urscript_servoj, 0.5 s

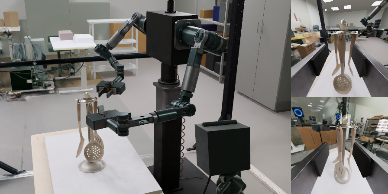R joints -54 66 5 -106 -50 33 90, 471 17 366, 65 75 -7, 75 -66 0, 43. L joints -111 -79 90 -70 -98 87 90, 594 248 372, 12 -99 -3, -99 -12 -2, 44. Torso joints 168. Base. Camera 996 1659 978, -40 -85 -34, -90 43 0
servoj([-0.9341, 1.1483, 0.0805, -1.8555, -0.8645, 0.5706, 1.5713]) # right
rq_move(119) # right
servoj([-1.9443, -1.3859, 1.5677, -1.2136, -1.7097, 1.5145, 1.5685]) # left
rq_move(114) # left
set_torso([0.168])
set_base([0.000, 0.000, 0.0000])

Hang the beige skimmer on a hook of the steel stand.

rq_move(118) # right
servoj([-1.8757, -1.3812, 1.5324, -1.3098, -1.7048, 1.4731, 1.5386]) # left
rq_move(115) # left
set_base([0.000, 0.000, 0.0038])
